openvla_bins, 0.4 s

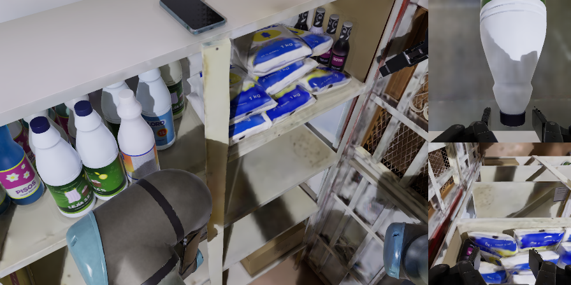R 392 -166 817, -29 21 93, -85 39 -35, 65. L -327 140 964, -54 -59 60, -84 40 -37, 55. Camera 712, 0 -67 -74

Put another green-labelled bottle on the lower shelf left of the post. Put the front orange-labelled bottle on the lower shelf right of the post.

112 136 122 138 124 132 191 136 137 119 128 128 128 162
